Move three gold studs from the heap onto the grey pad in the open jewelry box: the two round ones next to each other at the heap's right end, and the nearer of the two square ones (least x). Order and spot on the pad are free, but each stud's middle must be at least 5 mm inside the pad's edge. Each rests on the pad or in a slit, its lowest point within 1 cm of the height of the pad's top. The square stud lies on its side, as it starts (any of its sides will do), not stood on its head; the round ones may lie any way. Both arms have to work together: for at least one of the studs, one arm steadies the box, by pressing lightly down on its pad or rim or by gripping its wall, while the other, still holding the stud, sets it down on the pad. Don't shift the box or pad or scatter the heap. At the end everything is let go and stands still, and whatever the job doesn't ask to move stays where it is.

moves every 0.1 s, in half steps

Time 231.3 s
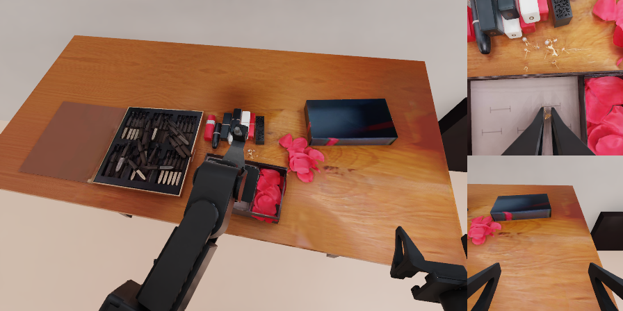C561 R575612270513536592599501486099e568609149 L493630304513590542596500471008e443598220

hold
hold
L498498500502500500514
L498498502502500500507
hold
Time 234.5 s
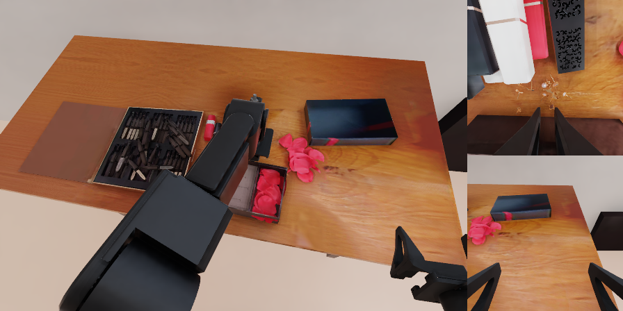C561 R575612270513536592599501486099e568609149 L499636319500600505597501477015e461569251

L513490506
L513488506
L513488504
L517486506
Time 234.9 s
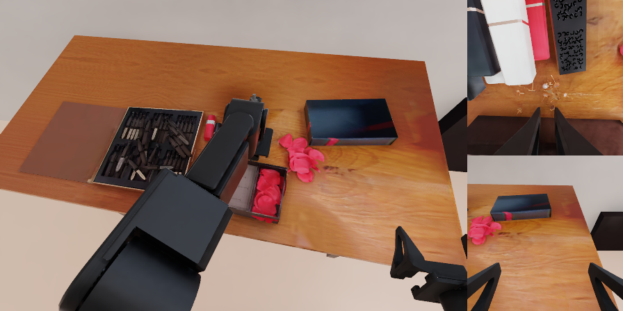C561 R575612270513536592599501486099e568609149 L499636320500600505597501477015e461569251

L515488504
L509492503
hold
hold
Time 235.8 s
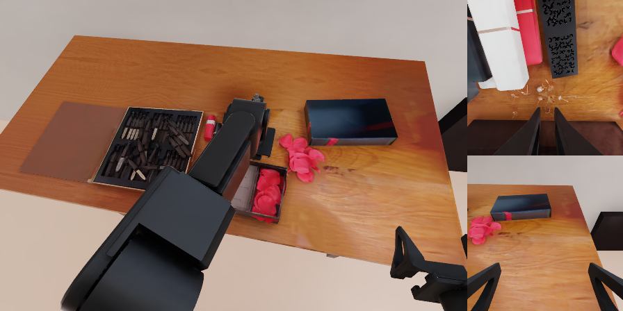C561 R575612270513536592599501486099e568609149 L500637320502600506597500476015e462568252

L504512499501500494500
L504508497
L502506498
L500504498
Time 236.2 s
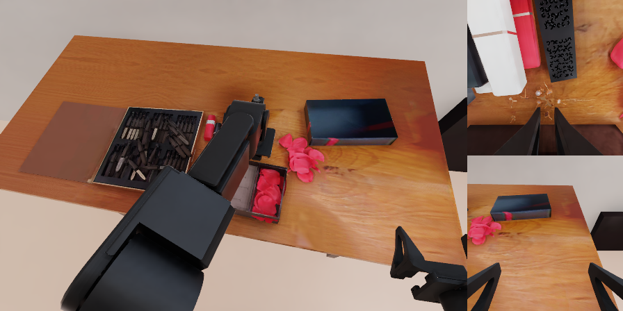C561 R575612270513536592599501486099e568609149 L501637321503600507597499475015e462568252

L499506496
L499506496
L499506496
hold
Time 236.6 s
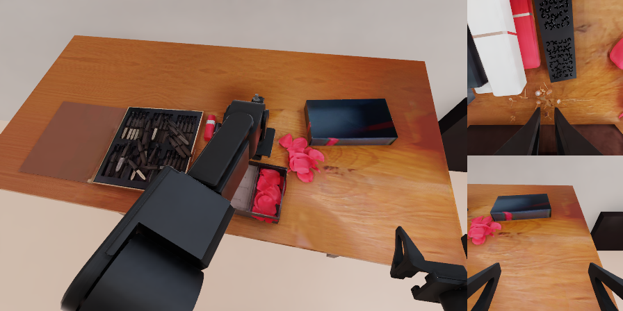C561 R575612270513536592599501486099e568609149 L501637321504600507597498475015e462568252

L499504494496500501500
L496504488494500501500
L498504486492500501500
L498500488492500501500
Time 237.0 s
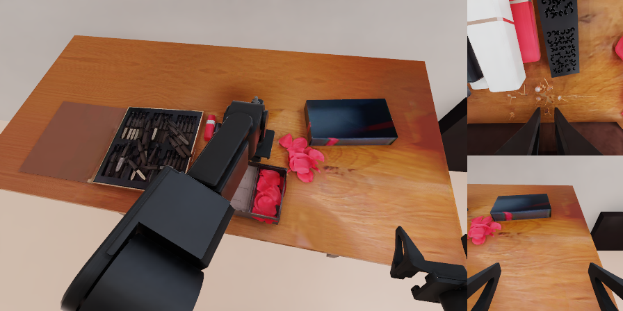C561 R575612270513536592599501486099e568609149 L500638319503600502597498475015e462568252

L499500492
hold
hold
hold
L500506502502500500500
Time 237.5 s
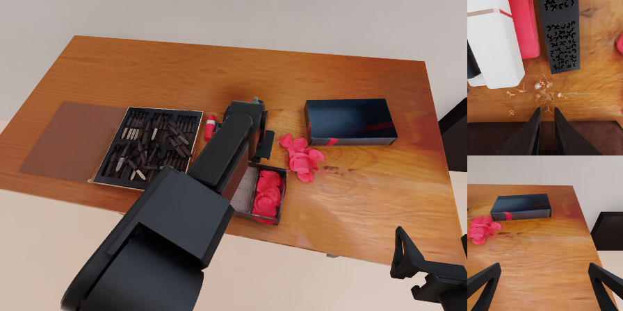C561 R575612270513536592599501486099e568609149 L500638318503600502597498476015e462568252

L503508504504500497500
L502510502504502497500
L503508504
L500506500
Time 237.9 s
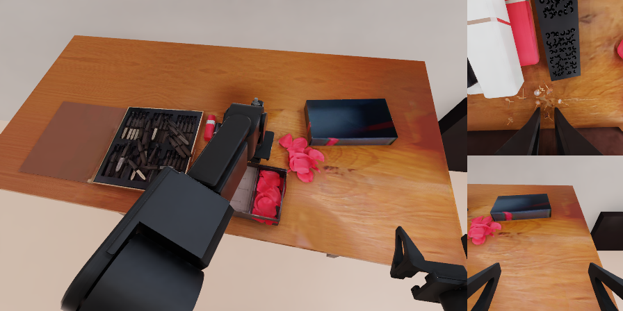C561 R575612270513536592599501486099e568609149 L500639319504600504597497475015e462568252

L500504498
hold
hold
L502502498
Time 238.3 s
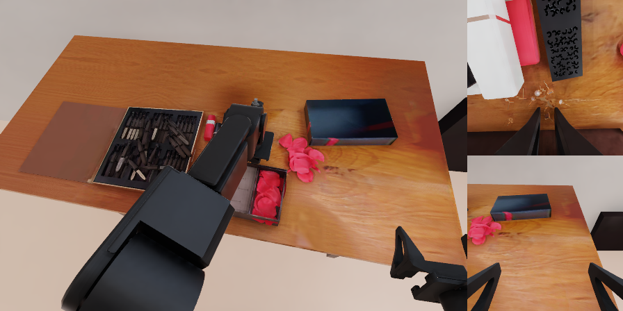C561 R575612270513536592599501486099e568609149 L500640319504600504597497475015e462568252

hold
L502502498
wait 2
L502502500502500498495
L502500500502500498495
L500498500502500500495
L498500500500500500495
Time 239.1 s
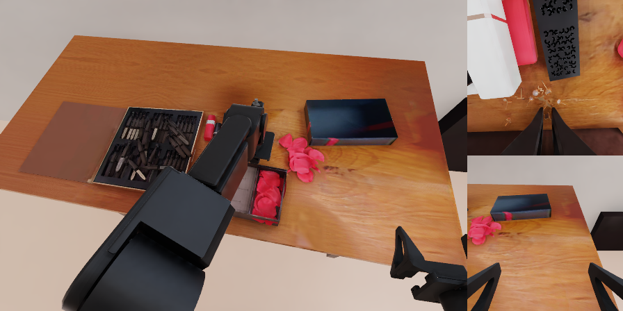C561 R575612270513536592599501486099e568609149 L501640319505600504597496475008e462568252

L498500502502500500495
L496498503500500500495
L496500501500500500495
L496500501500498500495
L500500500500500500507
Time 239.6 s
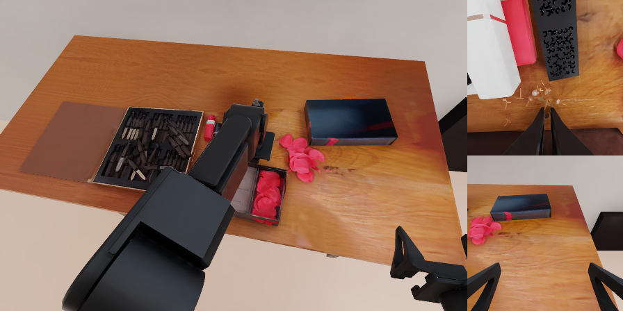C561 R575612270513536592599501486099e568609149 L501639319505600504597496475007e462568252

hold
hold
hold
R473502512498490500460 L500492502500500502500
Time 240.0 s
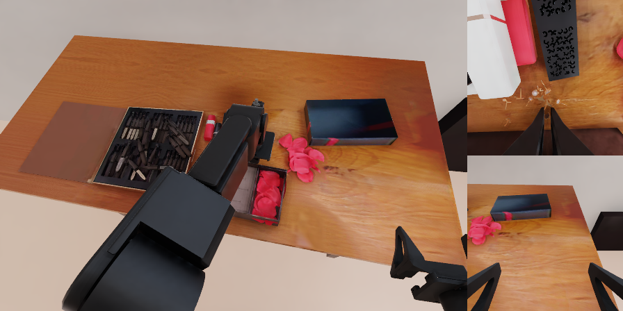C561 R574612270512537592599500487092e568609150 L501639319505600504597496475007e462568252

R447502522496480499460 L501486504
R430500533498474498460 L503476508505498503500
R431502537498474498460 L502470512505498505500
R440510531494476499460 L504472514507502503500
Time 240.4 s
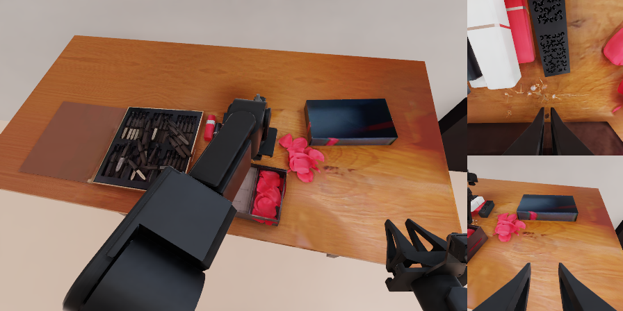C561 R561612275497538592600500504021e569610155 L502636319504600504597497476007e462569251

R440510529493476497469 L498470510507500503500
R440508531495476497489 L498462510509502503500
R442508531495476497500 L494466511508502501500
R442510531493476497500 L486470504510502501500
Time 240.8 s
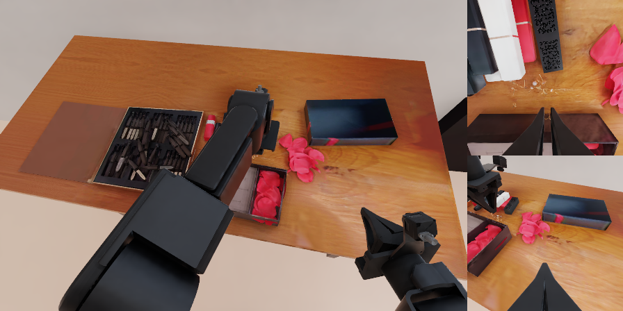C561 R548612281482541589598499521000e570609163 L502629320503600508597499476007e459570250

R438510531493476497500 L484466500516500500500
R442510529496478499500 L486466500518500497500e452522487
R440510529496476499500 L482466490520502497500e443524482
R434512530494474499500 L472460490526504500500
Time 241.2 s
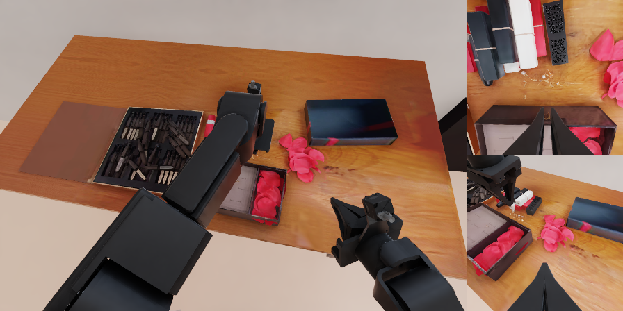C561 R535613286467544584593498537000e571608172 L499623319505598519597499477007e451576246

R436508532494478499500 L477468481524504496500
R438514529493478497500 L475482469518504497500
R427520525494474499500 L472486464516504498500
R429522525494476501500 L468492464516502498500
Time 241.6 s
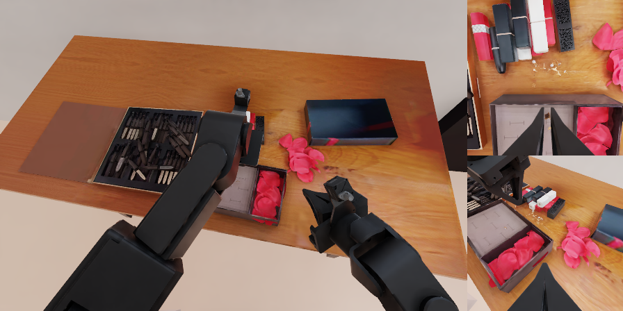C561 R524616291455547576585497552000e572606182 L493621313508595530597500476007e441583239

R446526518494482501500 L469506468508500499500
R459528510494486501500 L476512475e460502488
R466528505494488501500 L479514483498500502500e465494497
R468522505496490501500 L474512488499502506500
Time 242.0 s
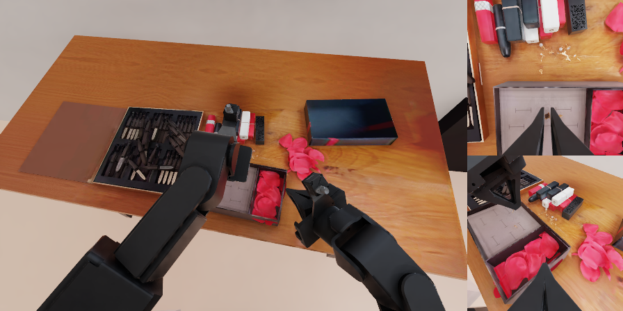C561 R518620293449550570580498560000e572605187 L489624308508595531597499476007e434585235

R477510506498494502500 L489506492
R482510505 L493512493
R488510504 L493514497498502502500
R488512502 L491516497e487486510
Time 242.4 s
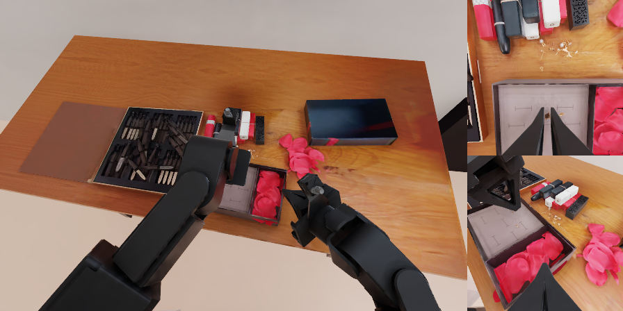C561 R516622293447549569579499561000e571604188 L489625306510595530597498475007e433586234

R488510502 L490518498496500503500e486484512
R488512502 L482518503497500509500
R490514501 L489510508
R490510501 L493502509
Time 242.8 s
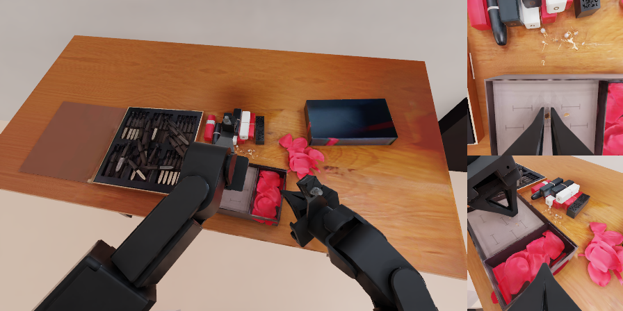C561 R516624293447549569579499561000e571604188 L487629305508596528597499475007e431585234

R490506501 L497498509
R490502501 L497498507
R490502501 L497498507
R492500501 L499496506
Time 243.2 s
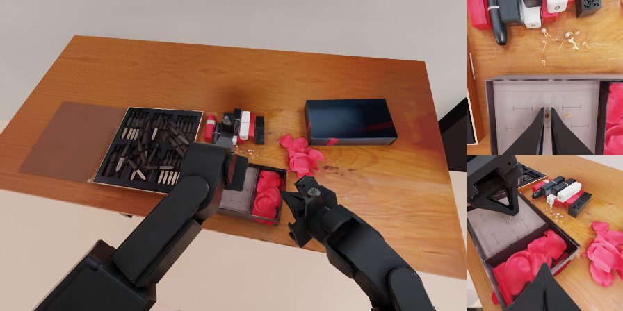C561 R515625293447549569579500561000e571604189 L487629305508596528597500475007e431585234

R496498503 L499498506
L497496507
L499498504
hold
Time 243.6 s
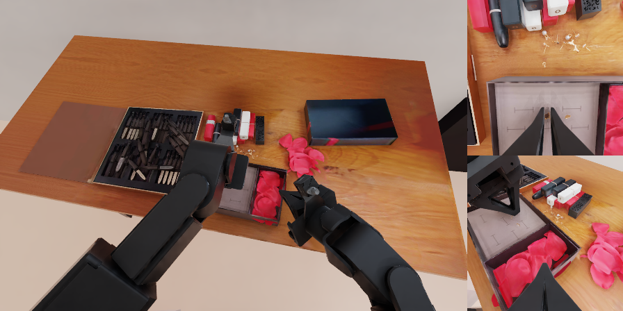C561 R515624293447549569579499562000e571604189 L487629306507596529597500475007e431585235

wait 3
R498506500500498500500
R498512500
R502512500
R504512499
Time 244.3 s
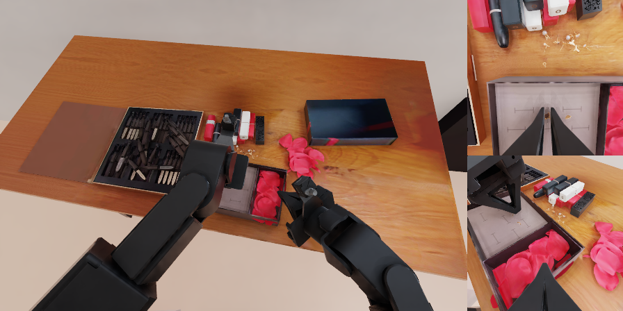C561 R515626293446549568578500562000e571604189 L487629306507596529597500475007e431585235

R504512499
R504510499
R504506499
R504506499
R504506497
R504506499
R504506497
R504506497
R504506497
R504504497
R504506497
R502504498
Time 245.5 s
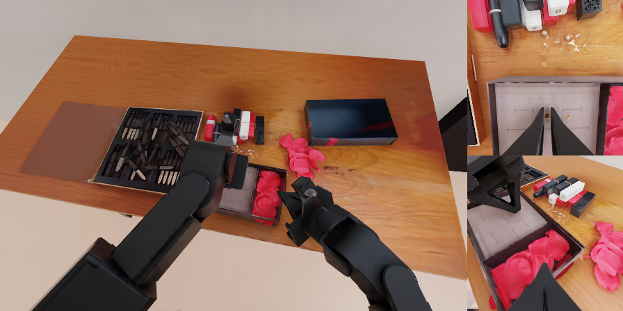C561 R514626294446548569578499562000e571604189 L487629306507596529597500475007e431585235

hold
hold
L500504500498500498500
R500502500 L500510500
L498510502498500498500
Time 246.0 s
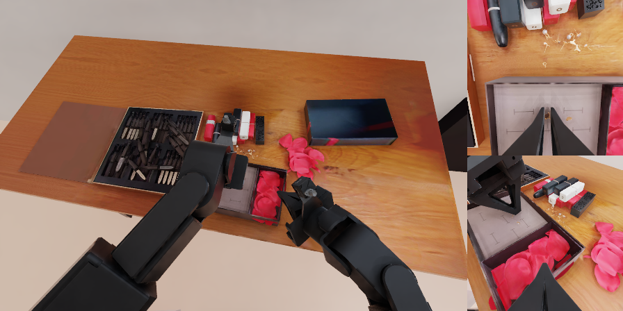C561 R514626294446548569578499562000e571604189 L487630306508596528597499475007e431585235

L500510500
L500506500
Le495492507
Le495492507
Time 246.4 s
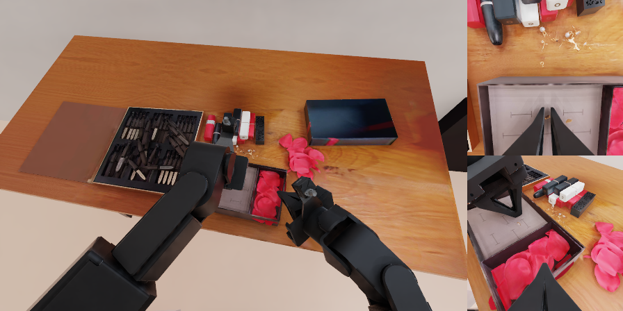C561 R514626294446548569578499562000e571604189 L487631306509596526597498475007e431584236

L496498503
hold
hold
hold
L500500500500502500514
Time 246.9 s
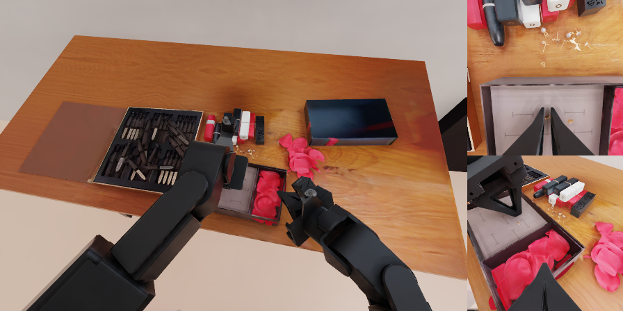C561 R514626294446548569578499562000e571604189 L487631306509596527597498475009e431584236

L500500500500502500509
L498498500
hold
R500490500 L498484500505498503500
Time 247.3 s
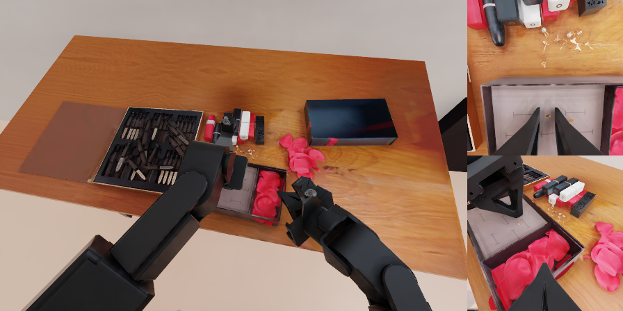C561 R514626294446549568578499563000e571604189 L486631306508596527597499476016e431583236

R498478500 L500470500507496505500e490484514
R513458494 L520456511510496499500e501478522
R528440488 L534446527512494496500
R552432484509500505500 L550458539507486495500
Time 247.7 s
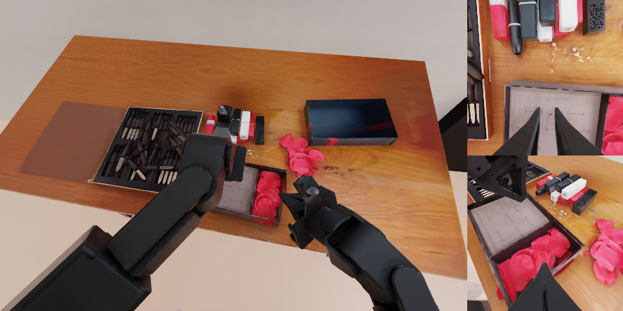C561 R516623291445552566577501564000e572604189 L487624310504594533599502483016e432580240

R570436483511502504500 L567472545503484495500
R555456490508504501500 L555490528499490496500
R541464488506502501500 L543506528492486499500
R536464485507500503500 L536520539486478500500e576462537
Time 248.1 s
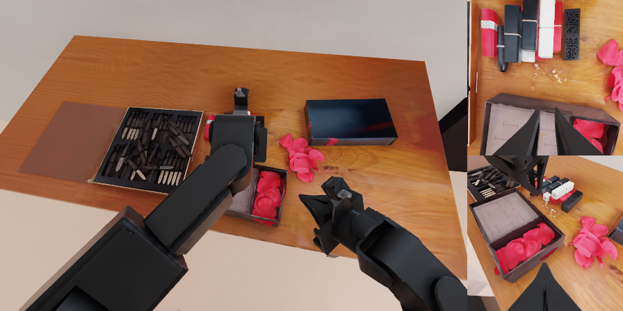C561 R525619289445551566577501563000e578604185 L496622317502595532600500494016e444576246

R539468490509502503500 L537512531490484498500e566464533
R528474496506502501500 L537514521488488500500
R506474497 L528534514484486500500
R500472500507500505500 L521540505482486501500
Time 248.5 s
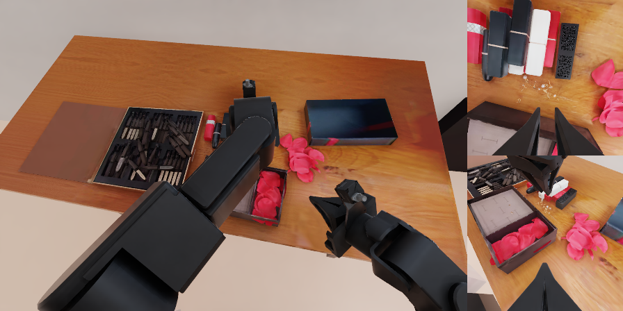C561 R529619288446551567578500563000e580603183 L502625323499597525600500504016e456569251

R502472500507500505500 L522528501488490500500
R502474500505500503500 L514526502492490499500
R504480499 L514528498492490499500
R504488499 L513520494494494499500
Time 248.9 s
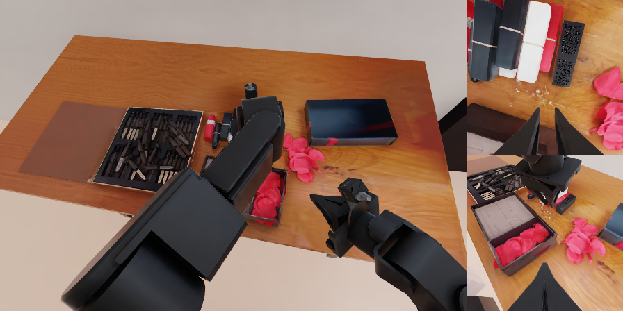C561 R529616288445549568578500563000e580603183 L503630324497598522599501511016e464566253

R502496500 L513514492494498499500
L512514496495502497500
L513514494495502495500
L513516492495500495500
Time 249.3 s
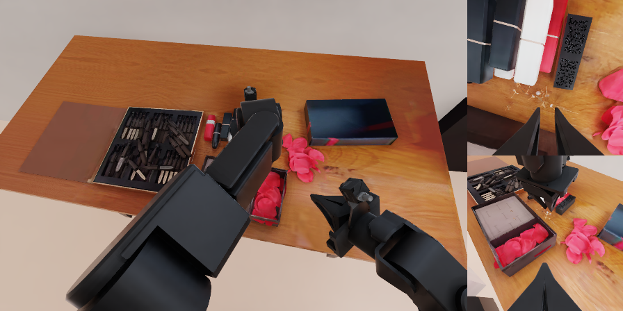C561 R529615288445549568578500563000e581603183 L503633324498598520599500511016e465565253

L515516492495502495500
L515510492495502497500
L516502496
L518498497
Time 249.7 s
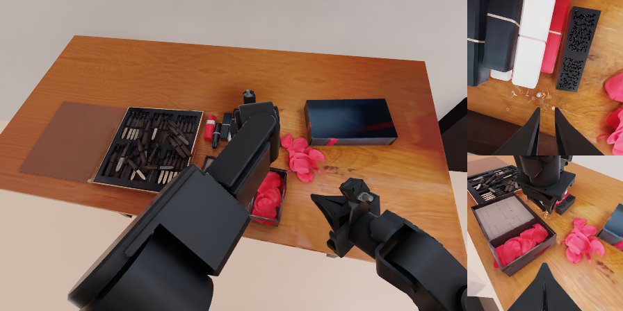C561 R529615288445549568578500563000e581603183 L503634324498598518599500510016e466565253

L519498495
L519498493
L517498493
L514500496
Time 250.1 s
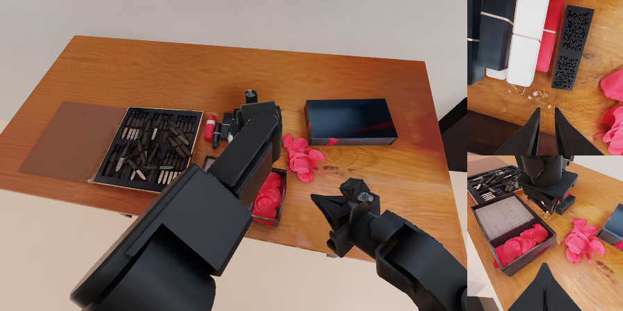C561 R529615288445549568578500563000e581603183 L504634323499598518600499510016e466565253

L510500497
L504500499
hold
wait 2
L500506500500500498495
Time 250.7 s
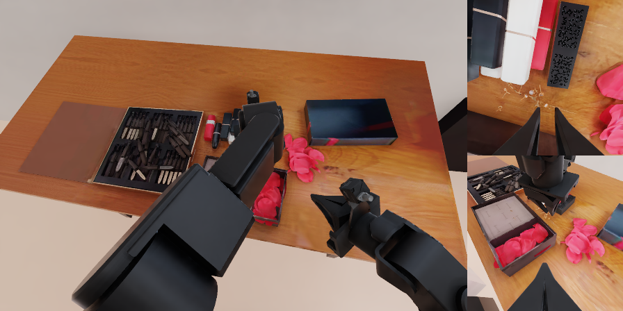C561 R529615288445549568578500563000e581603183 L505634323500598518600498509015e467565253

L502510500499500496495
L500512498
L499514496498502498500
L499516496497502496500
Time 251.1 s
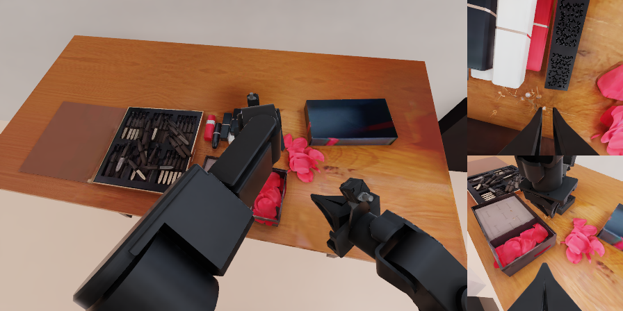C561 R529615288445549568578500563000e581603183 L506637323503598517600496508012e467565253

L498510498
L498506498
hold
hold
